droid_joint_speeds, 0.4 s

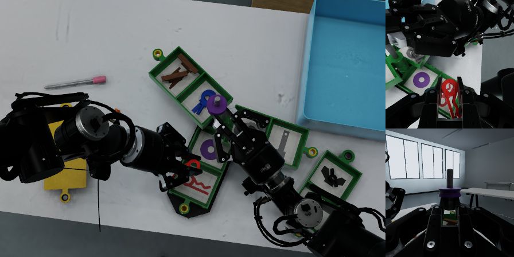R joints 40 -18 0 66 56 53 10, 431 -23 198, 66 72 19, 74 -67 0, 21. L joints -97 26 32 -90 -98 6 24, 323 11 163, -1 -70 -71, -96 -19 20, 26. Camera 174 -2 1019, 25 3 -97, 11 -99 0

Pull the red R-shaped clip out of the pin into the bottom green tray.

[0.00, 0.00, 0.00, 0.00, 0.00, 0.00, 0.00, 1.00, 0.34, -0.25, 0.06, 0.32, 0.18, -0.25, 0.05, 1.00]
